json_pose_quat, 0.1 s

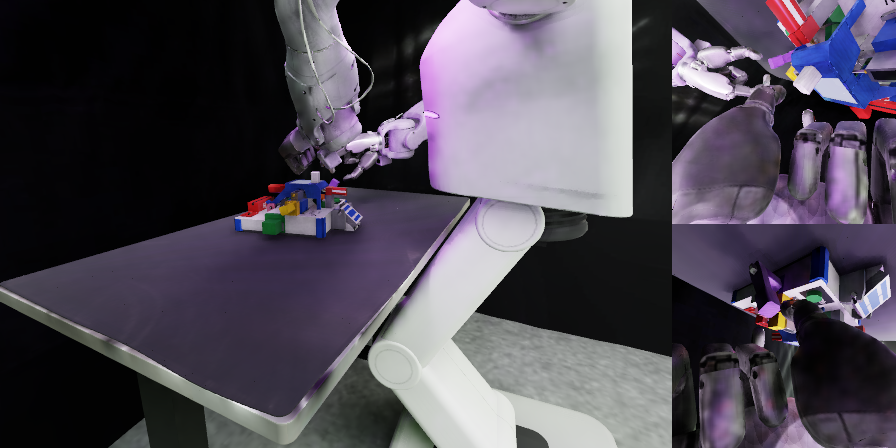R 460 -135 118, 41 36 -84, -84 -20 -50, 33, tips -40 -74 200, -37 -113 198, -18 -75 99, 1 -78 90, 19 -87 80. L 443 36 163, 16 -69 -70, 97 24 -2, 34, tips -46 74 198, -43 117 198, -17 75 101, 3 76 93, 21 82 84. Camera -30 775 243, 47 -85 -26, -88 -48 0
{"right": {"position": [0.460, -0.135, 0.118], "rotation": [0.279, -0.772, 0.568, -0.059], "gripper": 0.033, "thumb": [-0.040, -0.074, 0.200], "index": [-0.037, -0.113, 0.198], "middle": [-0.018, -0.075, 0.099], "ring": [0.001, -0.078, 0.090], "little": [0.019, -0.087, 0.080]}, "left": {"position": [0.443, 0.036, 0.163], "rotation": [0.298, 0.567, 0.728, -0.244], "gripper": 0.034, "thumb": [-0.046, 0.074, 0.198], "index": [-0.043, 0.117, 0.198], "middle": [-0.017, 0.075, 0.101], "ring": [0.003, 0.076, 0.093], "little": [0.021, 0.082, 0.084]}}

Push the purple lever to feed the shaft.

{"right": {"position": [0.460, -0.134, 0.115], "gripper": 0.039, "thumb": [-0.040, -0.073, 0.200], "index": [-0.037, -0.114, 0.199]}, "left": {"gripper": 0.037, "thumb": [-0.045, 0.075, 0.198]}}
